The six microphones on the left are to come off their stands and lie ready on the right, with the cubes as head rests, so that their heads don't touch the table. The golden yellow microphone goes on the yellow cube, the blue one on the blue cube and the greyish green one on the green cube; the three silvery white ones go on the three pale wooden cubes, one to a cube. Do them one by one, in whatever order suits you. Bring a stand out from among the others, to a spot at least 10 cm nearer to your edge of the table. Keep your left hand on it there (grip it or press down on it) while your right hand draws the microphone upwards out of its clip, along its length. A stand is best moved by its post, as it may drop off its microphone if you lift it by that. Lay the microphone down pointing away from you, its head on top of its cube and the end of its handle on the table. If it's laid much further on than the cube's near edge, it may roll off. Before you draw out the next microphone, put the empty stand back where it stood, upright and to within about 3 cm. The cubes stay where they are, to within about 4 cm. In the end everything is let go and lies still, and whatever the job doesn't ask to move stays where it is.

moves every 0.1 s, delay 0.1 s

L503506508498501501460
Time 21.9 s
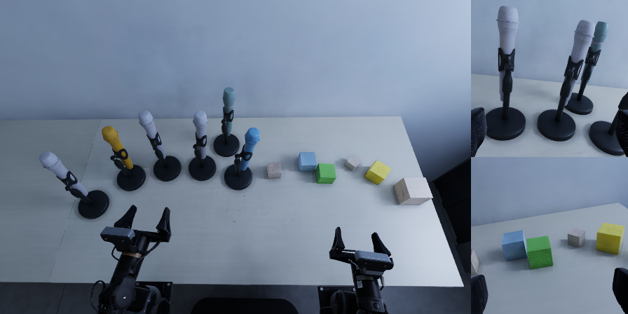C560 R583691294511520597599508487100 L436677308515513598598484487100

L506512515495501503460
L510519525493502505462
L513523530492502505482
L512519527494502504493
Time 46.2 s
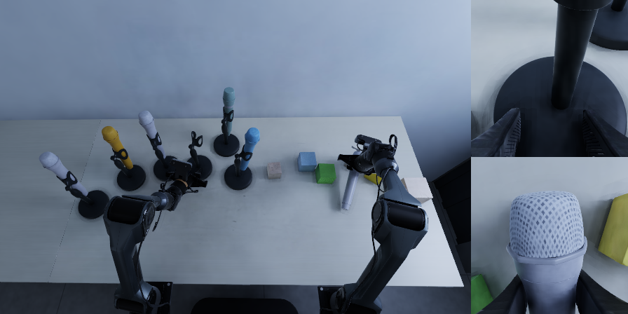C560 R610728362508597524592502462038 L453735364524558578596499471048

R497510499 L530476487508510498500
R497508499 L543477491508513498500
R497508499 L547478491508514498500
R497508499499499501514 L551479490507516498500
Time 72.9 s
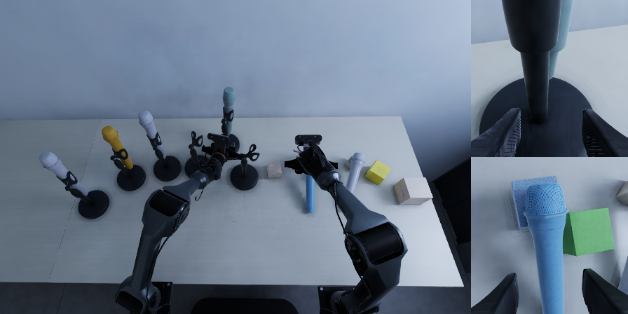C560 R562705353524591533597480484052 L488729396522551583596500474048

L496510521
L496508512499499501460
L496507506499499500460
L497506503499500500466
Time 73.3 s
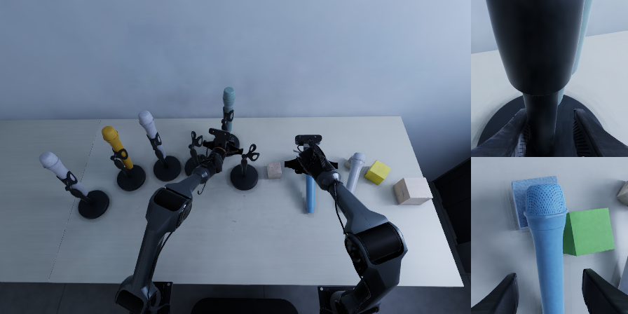C560 R562705353524591533597480484052 L487731401521551584597501475016

L499506501498500500486
L499506501499500501486
L499506501499500501486
L500493504501500500490
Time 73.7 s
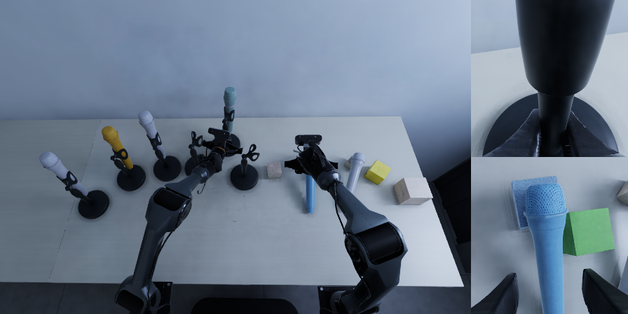C560 R562705353524591533597480484052 L487731401521551583597501475016

L501480507504500499490
L501466509506500499490
L502453512509500498490
L502451512509500498490
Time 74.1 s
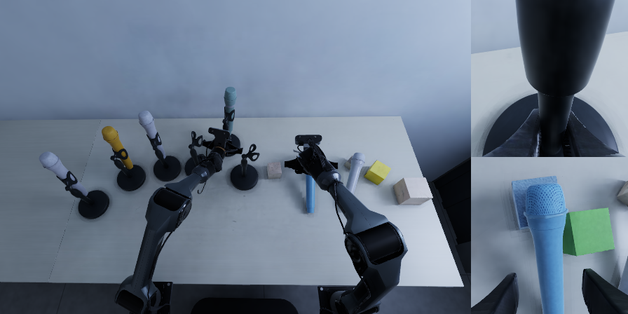C560 R562705353524591533597480484052 L487730401522552583597501474016

L502438512511501497490
L503425512513502497490
L502424512513502496490
L506422511512504497490
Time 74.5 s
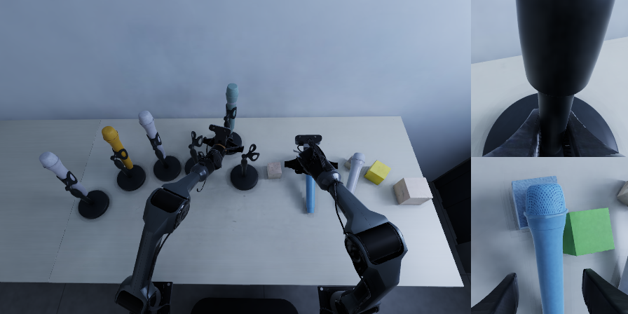C560 R562705353524591533597480484052 L490722401526550583595500470016

L510423510511507498490
L511426508510508498490
R497499499502499502518 L512423506510507498490
R494497498503497503518 L510421504510507498490
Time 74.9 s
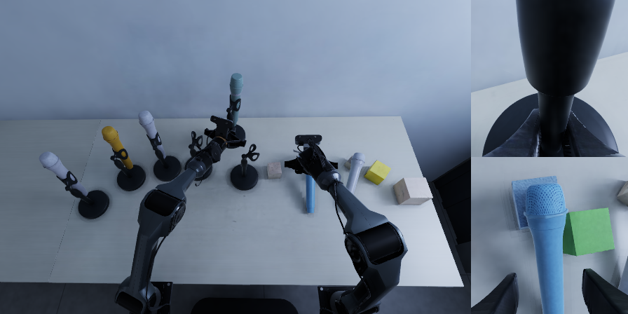C560 R562705352524591533597480484060 L494710401534549580592500461016

R492496499504496504510 L508423504510505498490
R487494499507494506500 L504422498509503497490
R484493498509493507500 L500421493509502497490
R484493499509493507500 L499426492509501497490
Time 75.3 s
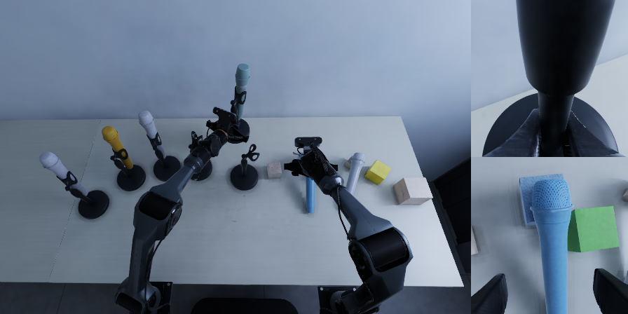C560 R559704350518591538598485488069 L497698398540549577589501454016

R482491499510492508500 L496428486510500496490
R480491498511491509500 L494431480509499496490
R479490497511491510500 L492435476509499496490
R478490497512491510500 L491437473508499496490
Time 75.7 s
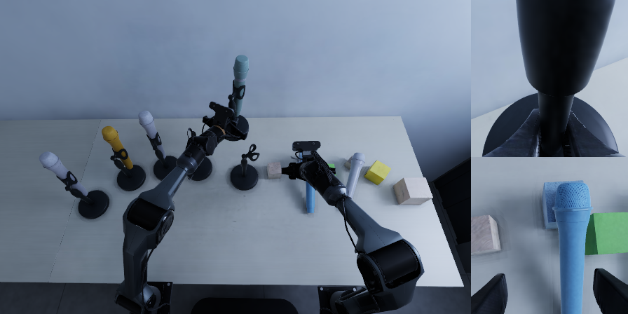C560 R554702349508587548600494495069 L495685392540548578588501453016

R478489496512491509500 L491439470508499497490
R478489496512491509500 L491441467508499496490
R484491499509493507500 L493449477509499496490
R484491499509493508500 L491457475509499496490
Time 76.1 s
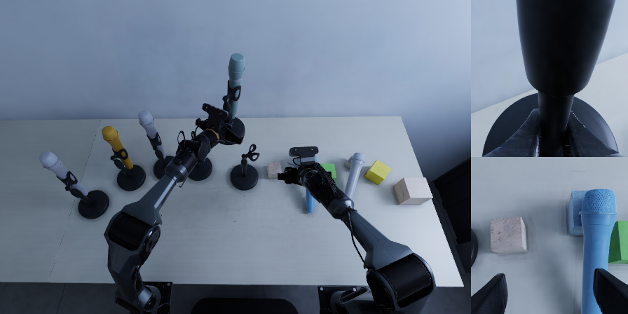C560 R548700346496582558600502504069 L492676381541549577588502453016

R482490497509493508500 L488464471508498496490
R479489495511492509500 L486467464508498496490
R483490498509493507500 L490465476509498495490
R483490498509493508500 L490472479510498495490
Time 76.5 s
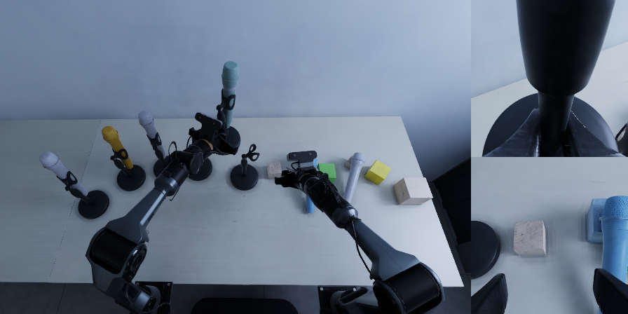C560 R544698344486576564599508512069 L487676370540551576588501453016

R482489497510493508500 L489480478511497496490
R480488495512492509500 L486488473510496496490
R484489497510494507500 L490485482509497496490
R483489497510494507500 L496490486510498496490
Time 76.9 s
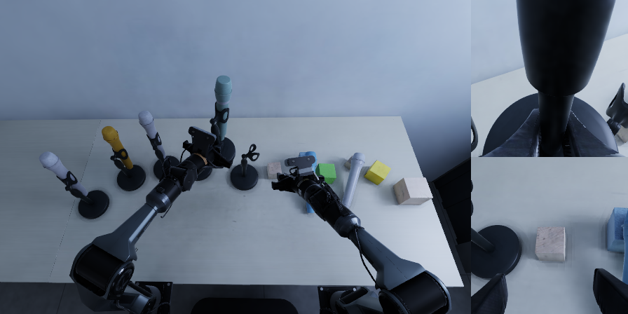C560 R539696342476569569597514520069 L483680360539551577589500455016

R482488496510493508500 L502494487511499495490
R479487494512492509500 L504501484511499495490
R484488496510493507500 L504495490509499495490
R483488496510494508500 L506497492509500496490
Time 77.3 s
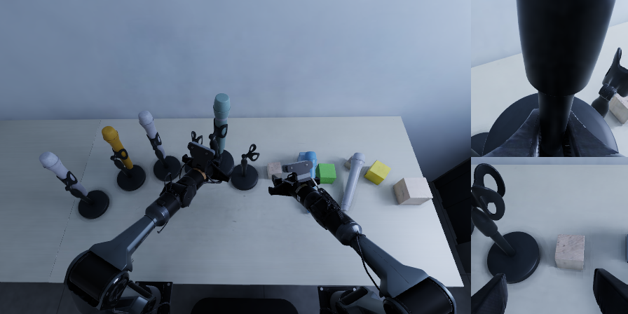C560 R534694340467560573594517528069 L483689353539551577589501455016

R482487495511493508500 L508498493510500495490
R479486493512492509500 L510504490510501494490
R483487495510494507500 L509499494509500494490
R483487494510495508500 L510503494508501495490
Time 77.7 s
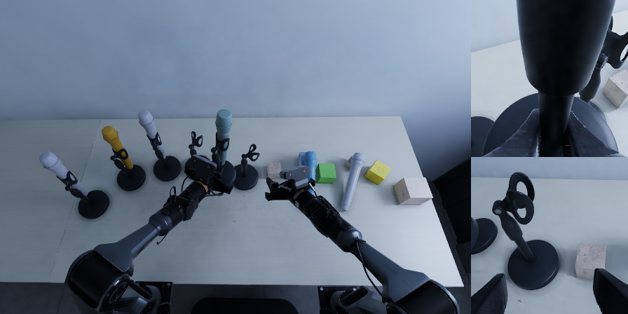C560 R528692338458551575591520537069 L484697347540550577589500454016

R482487493511494508500 L511507493508501496490
R479485491512493509500 L512513490508502495490
R484486494510495508500 L510507494508501495490
R483486493511495508500 L510508494507501495490
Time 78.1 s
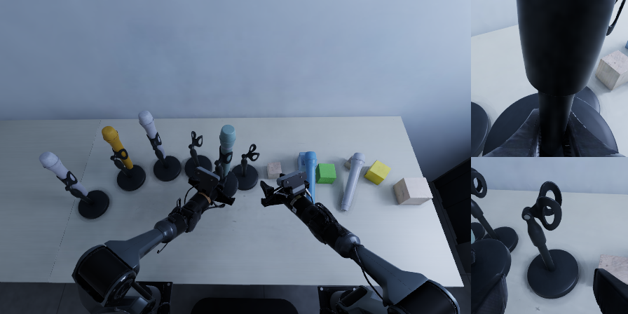C560 R523690335450541576586522545069 L485706341542550576588501452016

R482486492512494508500 L511509493508502495490
R480485490513493509500 L512514490508502495490
R485488494510495507500 L510506494507501495490
R482489491511494508500 L510508495507501495490
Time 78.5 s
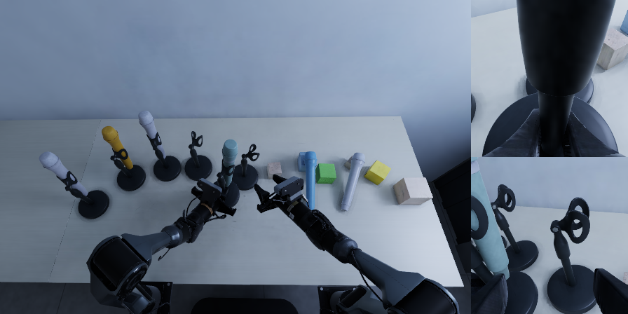C560 R517686332442528577581523554069 L487716335543550575586501449016

R478489488512493509500 L510512496507501495490
R480490489511494508500 L509508499507500494490
R481489489512494509500 L506509500505500496490
R481489489512494509500 L504507502504500496490
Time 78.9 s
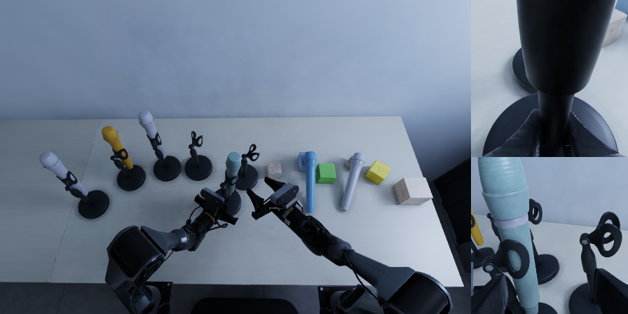C560 R511683328435515574575522562069 L488724332545550574585501448016

R486491492509496507500 L503501504504499496490
R489492494508497506500 L503501504504499497490
R492494496506498504500 L503500504503500497490
R493496496505498504500 L503500504503500497490
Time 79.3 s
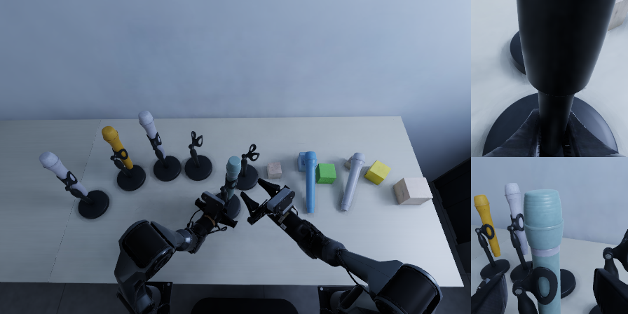C560 R507681325430504572571520567069 L487729331543552573586501448016

R495497497504498503500 L502496504504500497490
R497498499502499502500 L503496504504500497490
R498499501 L502498503503500498490
L501501502
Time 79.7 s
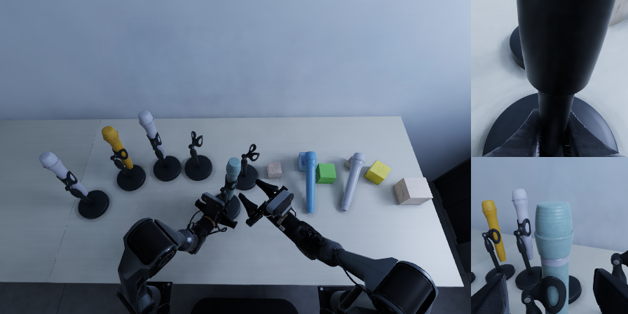C560 R506680324430502571570520569069 L487730331543552574586501449016

L500503501501500499490
L500506500
L499506499500500501490
L499506499
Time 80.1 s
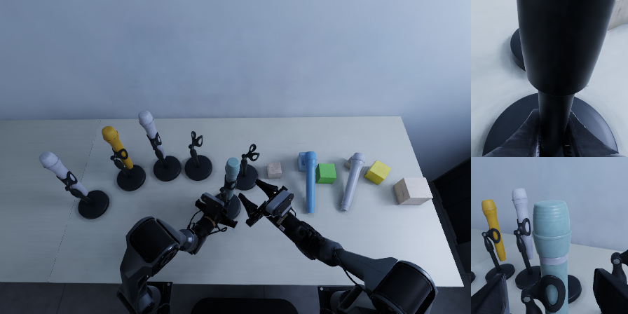C560 R506681324430502571570520569069 L487730332544550575586500449016

R499498501 L499506499
R499498500 L500506499
R500498500 L500506499
L500506499
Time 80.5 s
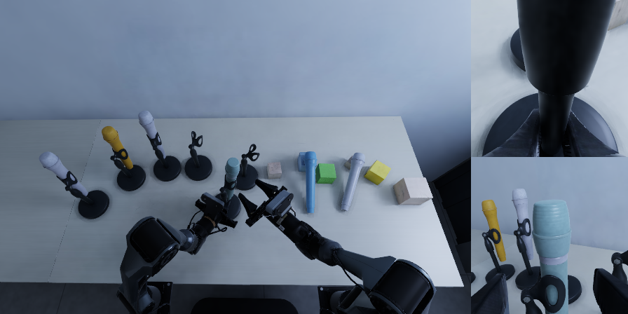C560 R505681324429501571570520569069 L487730332544550575586500449016

L500506499
L500506499
L499506499
L499506498
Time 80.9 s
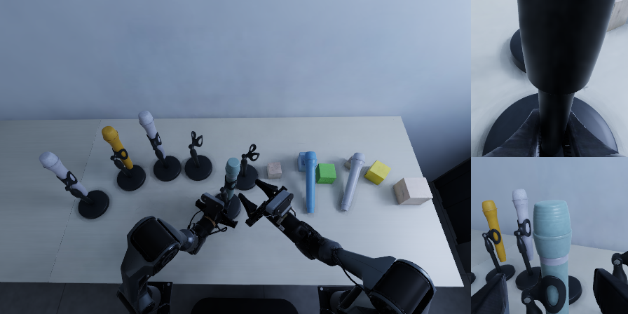C560 R505681324429501571570520569069 L488730332544550575586500449016

L499505498
L499505498
R494498508 L499506498
R488498515 L499506498
R480498524 L499505498
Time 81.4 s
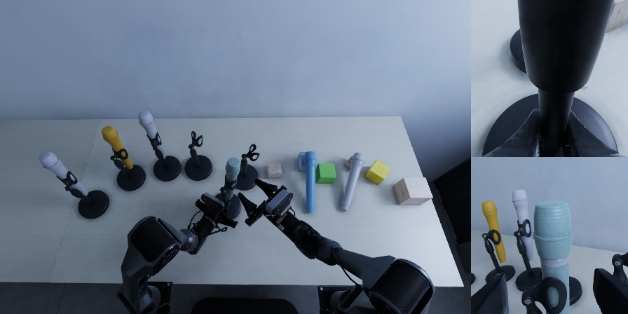C560 R504680326429500571569520569069 L488730332544549575586500449016

R475500529500500499500 L499505498
R474502530 L499506498
R475504530 L499506498
R480505524 L499505498
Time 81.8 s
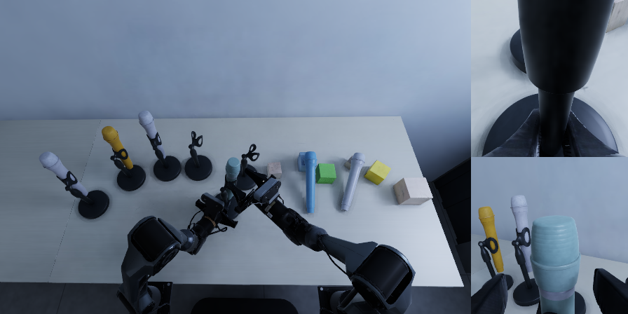C560 R496679335429499571569519570069 L488730332544549575586500449016

R484505519 L499505498
R491504511498500498460 L499506498
R496503506498500498460 L499506498
R499503503498501498460 L499505498
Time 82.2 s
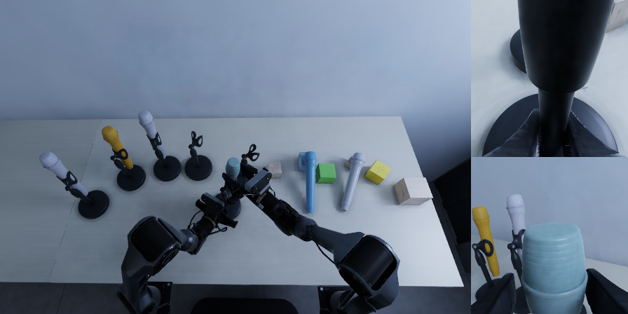C560 R492680340430500571570519569044 L488730332544549575586500449016

R499503502499500499460 L499505498
R499503501499500499460 L499506498
R499503501499500499460 L499505498
R500496502 L499505498
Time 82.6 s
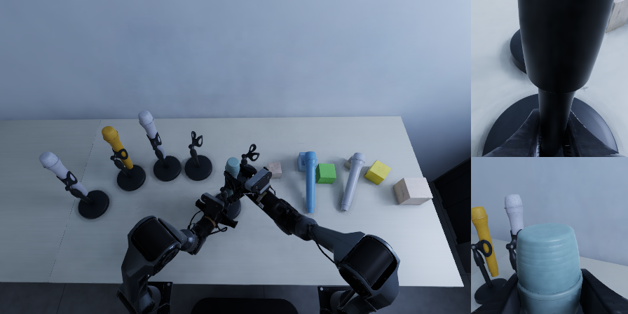C560 R492680340430500571570519569044 L488730332544549575586500449016

R501490503 L499505498
R502479505 L499505498
R502468505 L499506498
R504454506 L499505498
R506441507503501502490 L499505498
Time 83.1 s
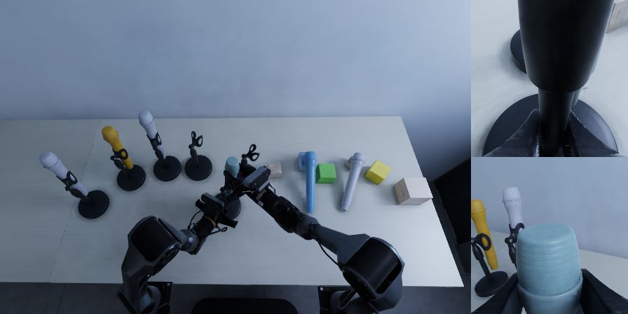C560 R492680341429509570570520568044 L488730332544549575586500450016

R507436508505501505490 L499506498
R508423509508501508490 L497507497498501503490
R508426508510501510490 L496509495497501503490
R509416509511501512490 L495511493496501504490
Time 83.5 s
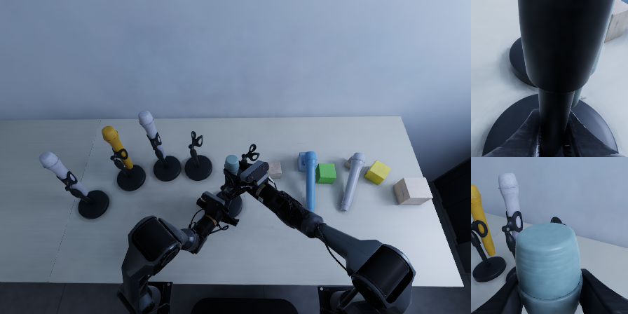C560 R492678341430520568571517568044 L489728334545546577587498450016

R509418509512502514490 L494512493496501505490
R509421509512502516490 L493513492496501505490
R509422508513502517490 L492515491495501506490
R509421508512502516490 L493513491496501505490
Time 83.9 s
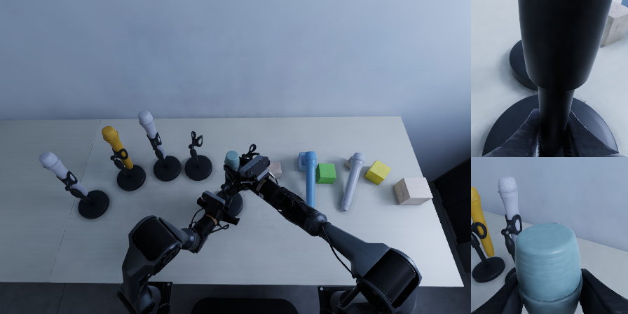C560 R493665344430512570571518568044 L488730333544548576587500450016

R507438505507501509490 L497506494498501502490
R506442506504500505490 L497506494498501502490
R507448505503500503490 L497505495498501502490
R514457503502503501490 L497505494497501502490
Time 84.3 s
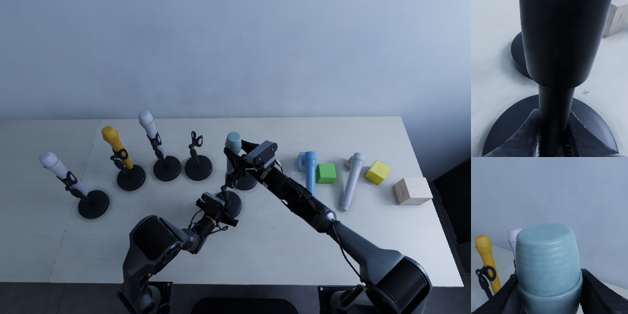C560 R494649346429504571570519569044 L488730333544548576587500450016

R520466502499506499490 L497505495497501502490
R529486503495510497490 L497506495497501502490
R536500504493513495490 L497506494497501502490
R539514506491514494490 L497506495497501502490
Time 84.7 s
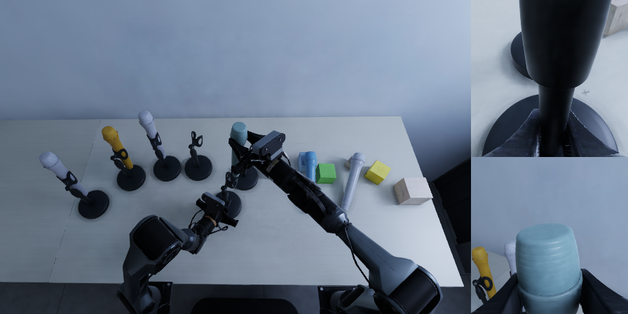C560 R500643346435508575575519563044 L488730333544548576587500450016

R539526506488513493490 L497506495497501502490
R535528506488512494490 L497506495497501502490
R534529506489511493490 L499497497499501500490
R535529505489510493490 L501488499501501499490
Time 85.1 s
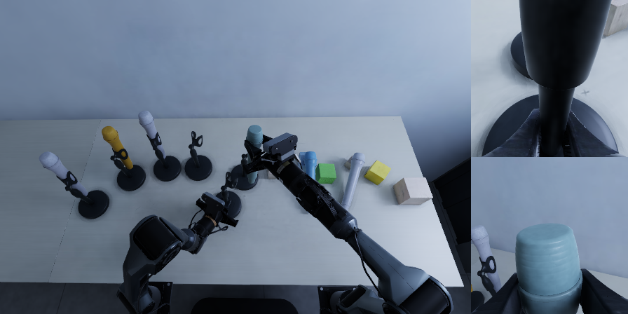C560 R511652348446522581584520551044 L488730333544548576586500450016

R535529505488510494490 L503481501503501498490
R536530505488510494490 L503470506504500497490
R537530505487510494490 L503458510505500496490
R537531505487509494490 L503449515507499495490
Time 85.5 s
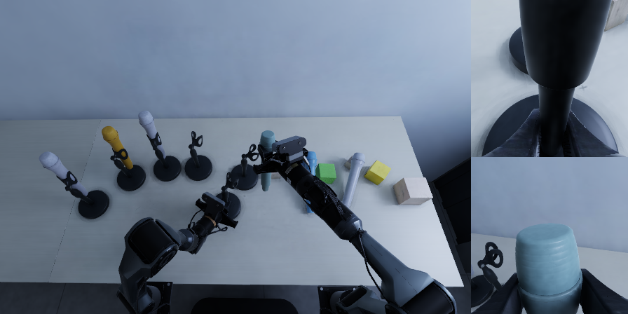C560 R522662349457536583590520538044 L488729331544553573586501448016

R537531504487509494490 L502440523509498494490
R536531503488508494490 L501435530509497493490
R536531504488508493490 L499432534509496493490
R526523502491505495490 L500443528509497493490
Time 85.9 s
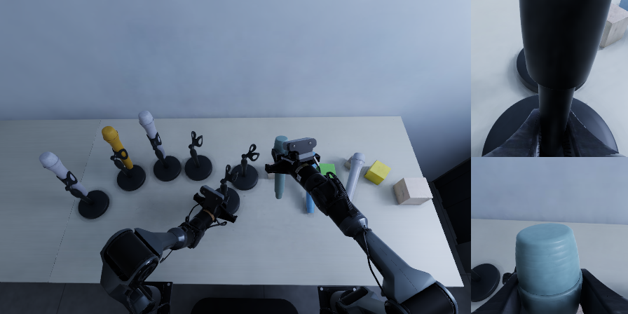C560 R533671351467549581594519527044 L487718336543552574586501450016

R526524502490505495490 L499444528509497494490
R529528503488506495490 L498441529509497495490
R534533504486507494490 L497434532509497495490
R526527502489505496490 L498440528510497494490
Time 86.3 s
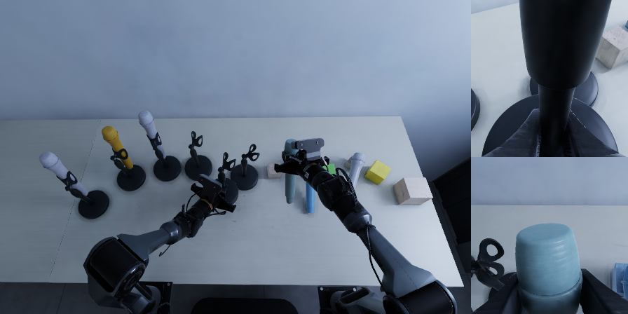C560 R542679352475560576597516519044 L486709341541553574587501451016

R526525502490505496490 L497439527510497494490
R528525503490505496490 L495436528510497494490
R534530504488506495490 L493431531510496495490
R526524502490504497490 L495437526511497494490
